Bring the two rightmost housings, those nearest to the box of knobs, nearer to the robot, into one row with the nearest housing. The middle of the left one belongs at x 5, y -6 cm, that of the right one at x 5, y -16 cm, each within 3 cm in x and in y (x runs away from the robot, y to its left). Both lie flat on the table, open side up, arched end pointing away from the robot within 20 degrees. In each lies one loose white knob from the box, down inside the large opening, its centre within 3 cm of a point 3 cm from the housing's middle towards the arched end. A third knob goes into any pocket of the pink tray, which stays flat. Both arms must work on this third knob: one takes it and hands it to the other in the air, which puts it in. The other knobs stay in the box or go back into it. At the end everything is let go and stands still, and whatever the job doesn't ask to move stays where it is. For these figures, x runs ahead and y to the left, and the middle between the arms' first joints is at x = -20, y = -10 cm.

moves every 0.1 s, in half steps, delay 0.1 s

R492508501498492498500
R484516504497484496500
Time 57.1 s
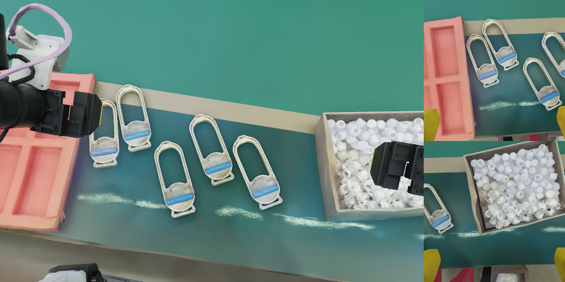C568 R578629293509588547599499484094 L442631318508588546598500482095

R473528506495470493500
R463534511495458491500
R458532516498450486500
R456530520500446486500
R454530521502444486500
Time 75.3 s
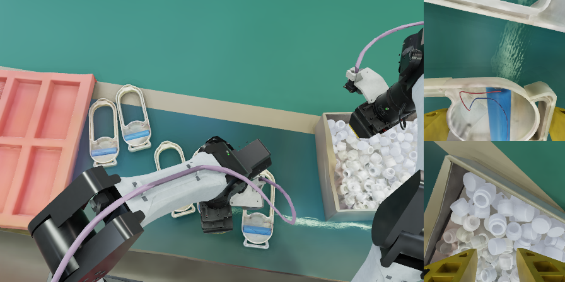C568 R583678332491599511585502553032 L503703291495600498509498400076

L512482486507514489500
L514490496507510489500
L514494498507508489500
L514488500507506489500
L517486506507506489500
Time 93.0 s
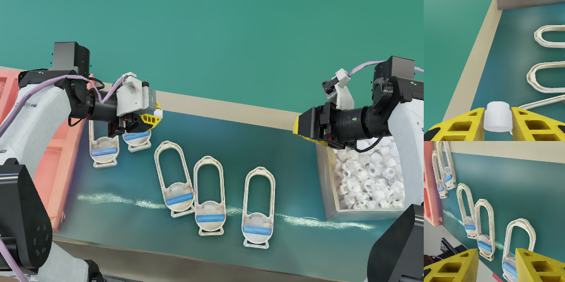C568 R547669323435573520575566501030 L474670334580558516510514401020

R556496510508514473500 L437528497483500523500
R560498510508516471500 L433528497481500523500
R568498512512518468500 L416528508482496527500
R556494510510516474500 L434526501482496519500
R558494512510516474500 L437528495483498521500
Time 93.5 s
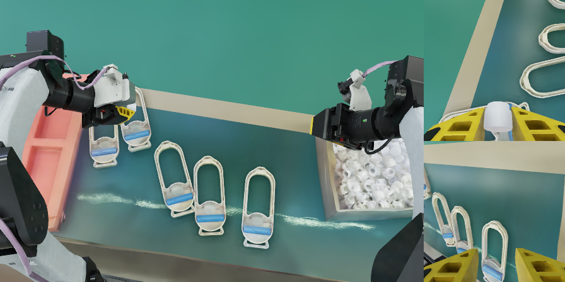C568 R556670324449582525584554497030 L459672338569570519512515402020

R561496514510516470500 L433528495481498523500
R570500512511518466500 L416530506482496527500
R556496510510516474500 L436526501482498519500
R558494512512516472500 L435528497482498519500
R563494515514518470500 L433530495481498521500
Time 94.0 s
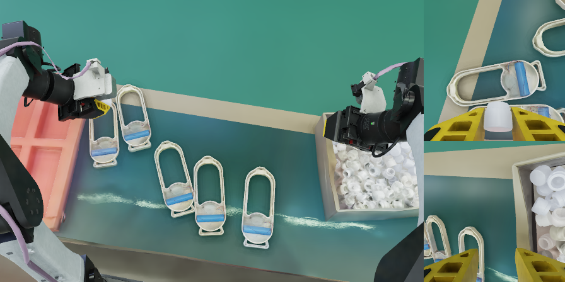C568 R564673324463588529591541492030 L445675342556581520513515402020

R573498516513520466500 L417530502481496525500
R561492516512516474500 L437528497482496517500
R563492517514516472500 L435530495482496519500
R567494517514518470500 L433530495480496519500
R573498516515520465500 L418530504481496525500
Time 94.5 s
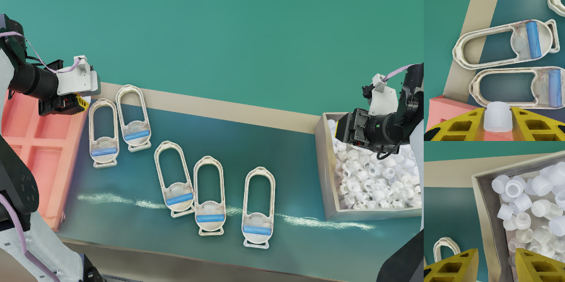C568 R574676325480592533596526487030 L431678346541589520515515402020

R561492516514518472500 L437528497482496517500
R567490519516518469500 L436536493480496519500
R576490521517520465500 L434544493481496523500
R578492519517520465500 L431546500481494525500
R583492518517522461500 L433566499482494527500
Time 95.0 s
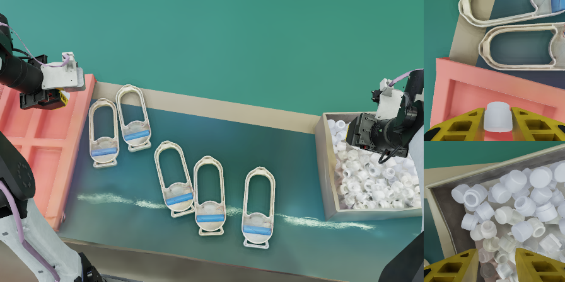C568 R582679325496593535597512481030 L419680349526595519517514402020

R584490520517522461500 L443578500484494529500
R580486523519520463500 L453582499486494526500
R568482521518518469500 L467572493486494518500
R561482520516516471500 L480570491486494512500
R557480518516516473500 L491566491487496508500
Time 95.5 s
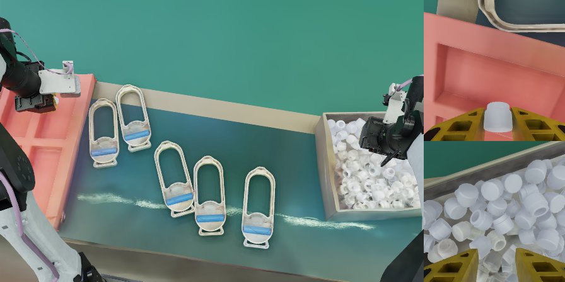C568 R592683326514592537596496474030 L409689350509598517517515403020

R555482518517514475500 L498564488487496506500
R551484515515514478500 L500560486486496502500
R540480514514510484500 L504556487488498500500
R533478516512508486500 L504552487488498498500
R526478514511508490500 L506554485487498496500
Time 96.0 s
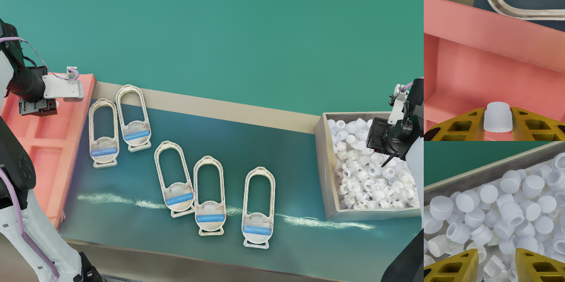C568 R597683327524589539595488470030 L407695351504599517519516403020

R522480513511506490500 L506554483487498496500
R522480513511506492500 L507554481487498496500
R522480513511506492500 L507548481487500496500
R518482510509506493500 L508540483487500496500
R511486507507504495500 L508536485487500494500
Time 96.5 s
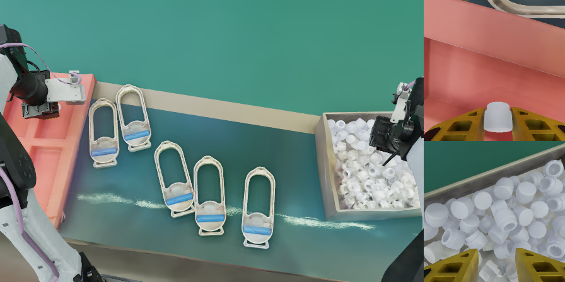C568 R599682328526588540594487468030 L407698351503598517519516403020

R505488503 L508536483485500494500
R502492502 L507536481485500494500
R500494498 L507534481485500494514
L508526483487500496514
L506512487492500497509
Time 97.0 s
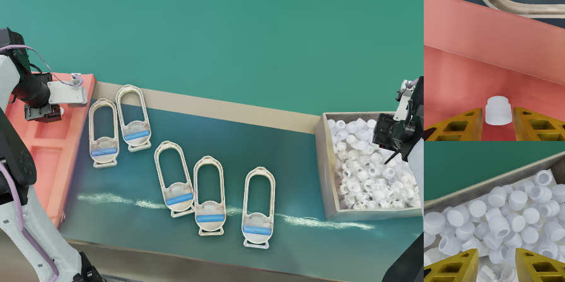C568 R600681329529586543593485467030 L407701350504599514519513403029

L505502493
L501498496
hold
hold
hold
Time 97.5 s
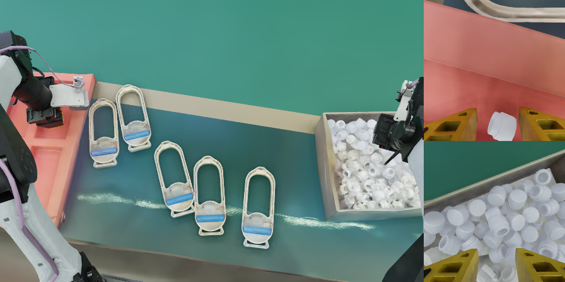C568 R600681328529586543593486466030 L408703348505599511519510402033

L498498502
L499498504
L499498504
L499498504
hold
hold
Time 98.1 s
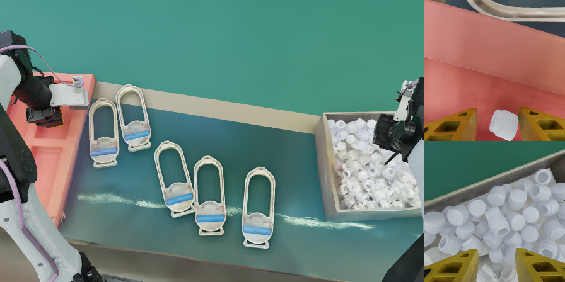C568 R600681328529586543593486466030 L408702348505599511519510402033

hold
R507518507 L500472498
R516534514498502500500 L499446496
R517540518 L499420494
R515544520 L501410490
R511540519 L502408484
R509532519 L503414481
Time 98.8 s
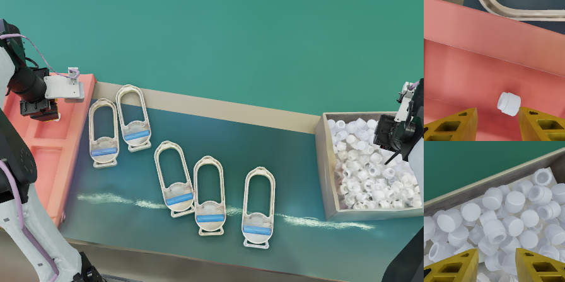C568 R602684329529586542593486465030 L407695349505599510519509402033

R508524517 L504428483
R507526517 L504438485
R507528517 L502446486
R506528515 L502446488
R506528515 L503446490
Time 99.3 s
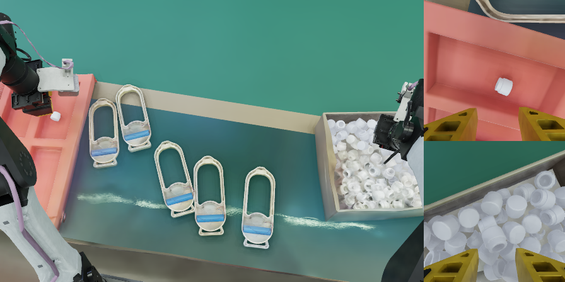C568 R603686330529586542592486465030 L408687348506599509519508402033

R506526515 L501448492
R506526515 L501448492
R506526515 L501448492506500501500
R506526515 L501450492506500501500
R506522513 L501456492506500501500
